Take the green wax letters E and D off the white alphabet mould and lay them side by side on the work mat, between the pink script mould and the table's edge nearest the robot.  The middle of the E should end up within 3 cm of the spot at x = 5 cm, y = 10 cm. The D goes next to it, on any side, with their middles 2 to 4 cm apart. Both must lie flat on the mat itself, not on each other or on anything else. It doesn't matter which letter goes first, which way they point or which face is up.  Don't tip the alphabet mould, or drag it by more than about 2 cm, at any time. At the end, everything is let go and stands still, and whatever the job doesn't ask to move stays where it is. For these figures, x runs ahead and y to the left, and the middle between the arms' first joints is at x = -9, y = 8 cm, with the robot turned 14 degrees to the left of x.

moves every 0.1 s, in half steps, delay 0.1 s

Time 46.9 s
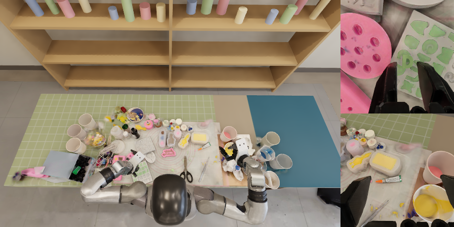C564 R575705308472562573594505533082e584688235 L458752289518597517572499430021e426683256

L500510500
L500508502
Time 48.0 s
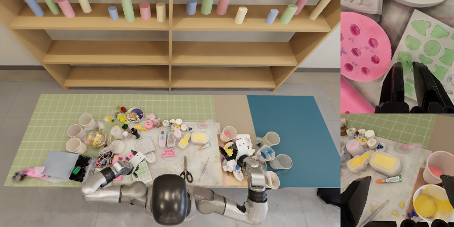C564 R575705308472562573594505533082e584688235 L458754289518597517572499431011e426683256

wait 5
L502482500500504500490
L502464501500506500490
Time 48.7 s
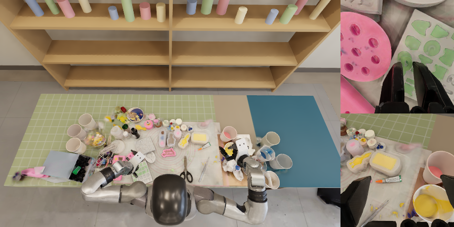C564 R575705308472562573594505533082e584688235 L457753290518597517572499431011e426683256

L516454500500522498490
L530456497498536499490
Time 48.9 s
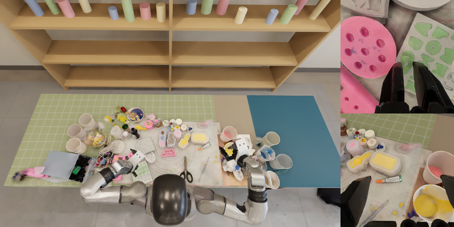C564 R575705308472562573594505533082e584688235 L457750290518597518570501429011e426682255

L543468500498546500490
L548476505500548502490
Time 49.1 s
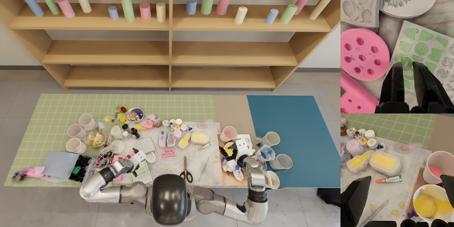C564 R575705308472562573594505533082e584688235 L461746290521597515562499422011e427682256

L552488504498548500490
L553492506500546500490
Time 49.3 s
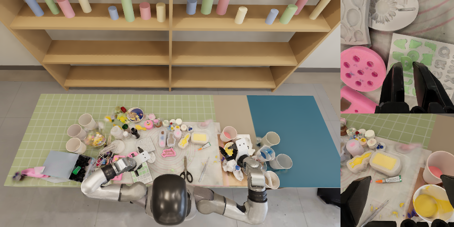C564 R575705308472562573594505533082e584688235 L465745290523597511550499413011e427683261

L553496508500546500490
L553496508502546501490
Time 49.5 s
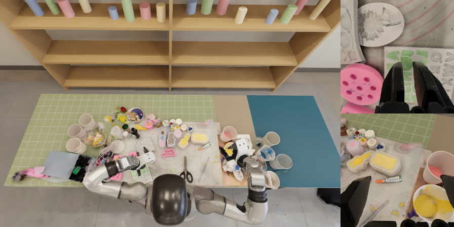C564 R575705308472562573594505533082e584688235 L471745290524597507536498407011e428683266

L553496508502546501490
L553496508502544501490
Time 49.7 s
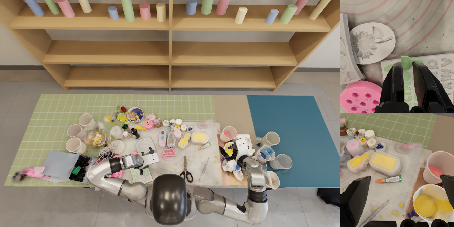C564 R575705308472562573594505533082e584688235 L476745290525597503522497402011e430684273

L553496506502544500490
L555496506504544499490
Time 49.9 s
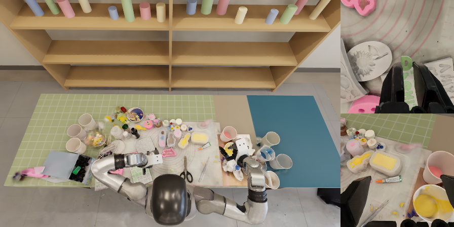C564 R575705308472562573594505533082e584688235 L481745290525597499508497400011e433685278

L554496504504544499490
L556496503504544499490
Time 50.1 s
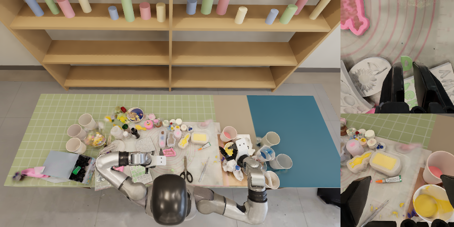C564 R575705308472562573594505533082e584688235 L486745290525597495494497400011e437686283

L553498500504544499490
L555498499504544499490
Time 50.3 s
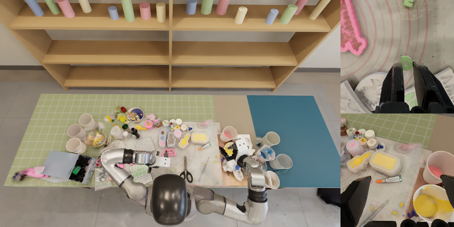C564 R575705308472562573594505533082e584688235 L490745289524597492480497402011e441686288

L555510497504536499490
L551518498504526499490
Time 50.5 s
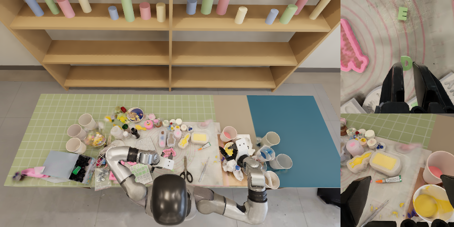C564 R575705308472562573594505533082e584688235 L495745288523597489467497406011e446687291

L537518501502516500490
L524522505504506499490
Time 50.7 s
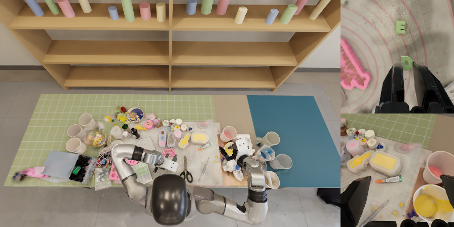C564 R575705308472562573594505533082e584688235 L499747287522597487460497409011e450688294

L516524507
L511524504
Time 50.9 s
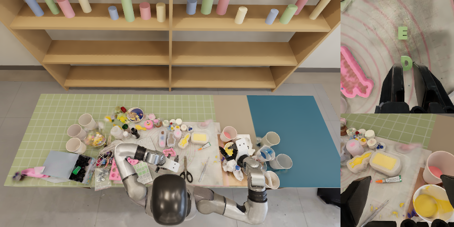C564 R575705308472562573594505533082e584688235 L501749287522597487458497409011e452690296

L508518506
L506514507
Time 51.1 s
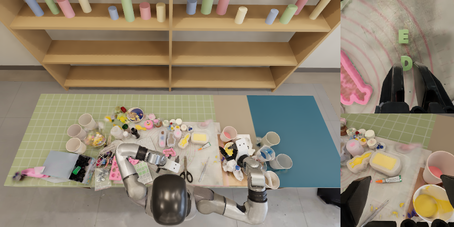C564 R575705308472562573594505533082e584688235 L502751287522597487458497409011e453692296

L506512507
L505512505
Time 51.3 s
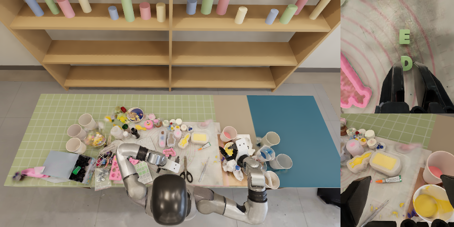C564 R575705308472562573594505533082e584688235 L502753287522597487459497409011e454693296

L505510505
L505510505
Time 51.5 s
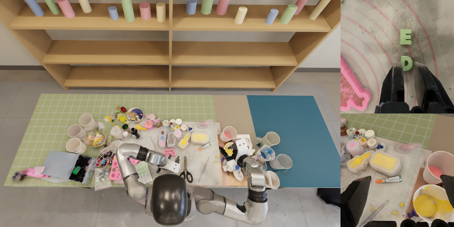C564 R575705308472562573594505533082e584688235 L502754287522597487459497409011e454694296

L505508505
L505504503
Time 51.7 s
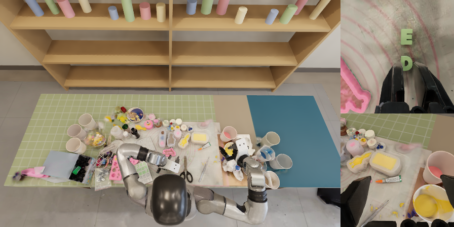C564 R575705308472562573594505533082e584688235 L502755287522597488459498409011e454694296

L503500503
L503500503
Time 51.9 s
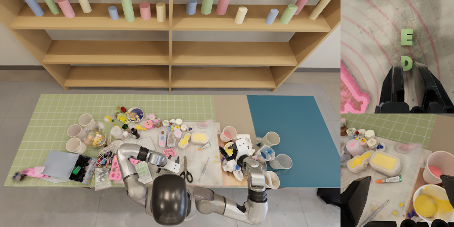C564 R575705308472562573594505533082e584688235 L502756287522597487459498409011e454695296

L505498503
L505498503
L503498503
L503498503
L503498503
L503498505
L503498505
L503498505
L505498503
L505498503
L503498503502502500521
L503496503502502500521
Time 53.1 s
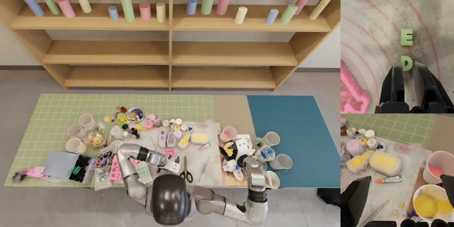C564 R575705308472562573594505533082e584688235 L502756287522597488459498409013e454695296

L503496503502502500517
L504494501
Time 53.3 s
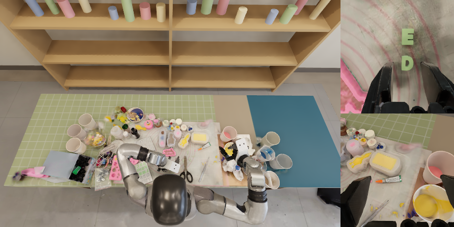C564 R575705308472562573594505533082e584688235 L502756288522597488459498409030e454695296

L503472503
L501452504
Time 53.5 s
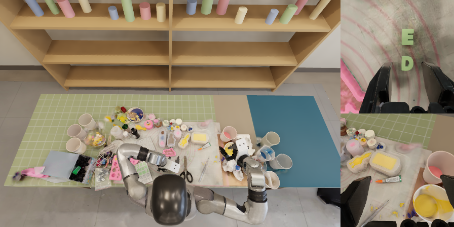C564 R575705308472562573594505533082e584688235 L502755288522597488459499409032e454694296

L491432504
L482426502
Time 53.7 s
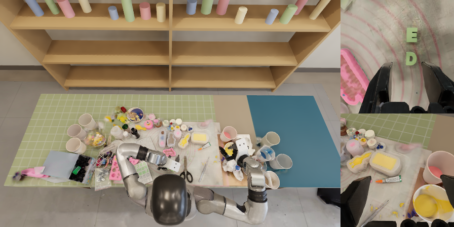C564 R575705308472562573594505533082e584688235 L502751289522597490459500409032e453691296

L479436505
L482450502
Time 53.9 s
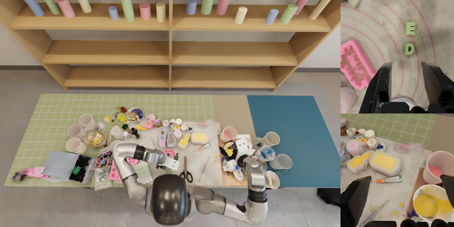C564 R575705308472562573594505533082e584688235 L500745290522597490460500409032e451687294

L492470500
L500484502
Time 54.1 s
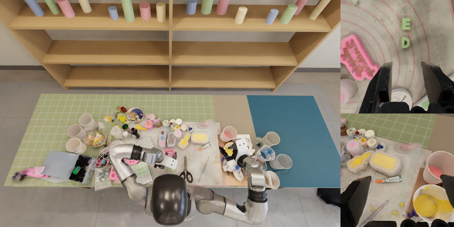C564 R575705308472562573594505533082e584688235 L498741290522597488460498409032e449684293

L504492499
L502494501
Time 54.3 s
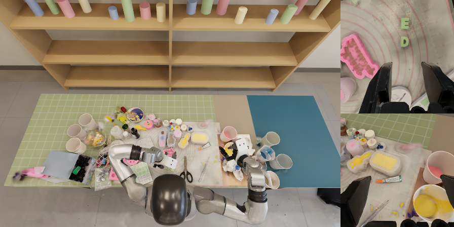C564 R575705308472562573594505533082e584688235 L498741290522597488459498409032e448683292

L502494501
L503494503
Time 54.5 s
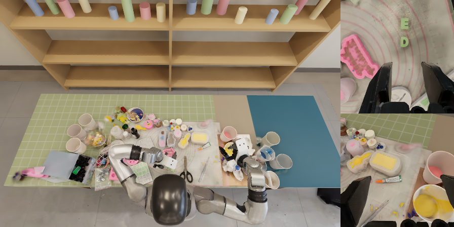C564 R575705308472562573594505533082e584688235 L498741290522597488459498409032e448683292

L505494503
L505494503
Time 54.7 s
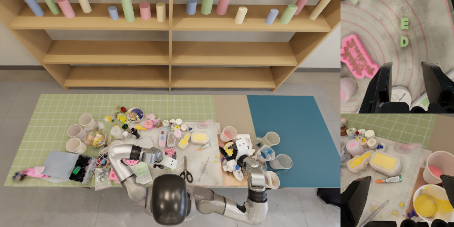C564 R575705308472562573594505533082e584688235 L498741290522597488459498409032e448683292

L502494501
L503494503
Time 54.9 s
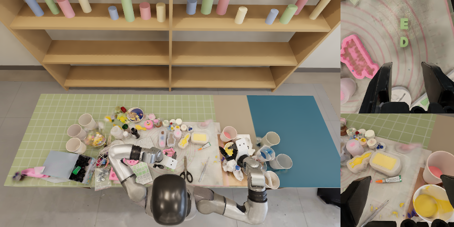C564 R575705308472562573594505533082e584688235 L498741290522597488459498409032e448683292

L503494503
L503494503
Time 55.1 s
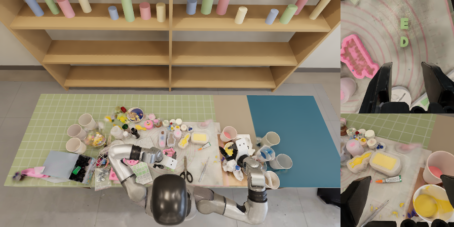C564 R575705308472562573594505533082e584688235 L498741290522597488459498409032e448683292

L504494501
L504494501
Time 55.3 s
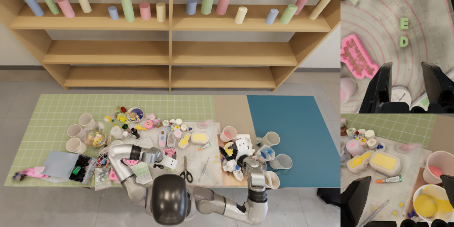C564 R575705308472562573594505533082e584688235 L498741290522597488459498409032e448683292

L502494501
L503496503
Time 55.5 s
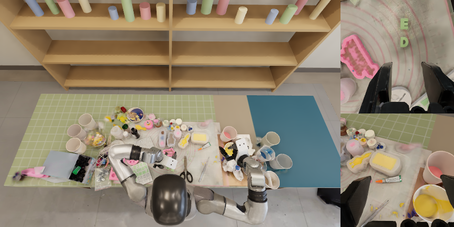C564 R575705308472562573594505533082e584688235 L498741290522597488459498409032e448683292

L503496503
L502496501
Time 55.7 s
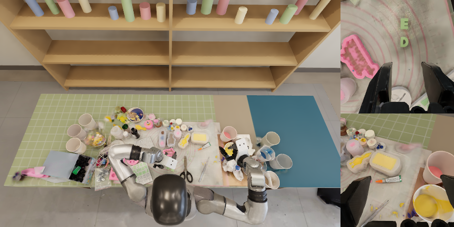C564 R575705308472562573594505533082e584688235 L498740290522597488459498409032e448683292

L502496501
L502496501
L502496501
L502496501
L502496501
done
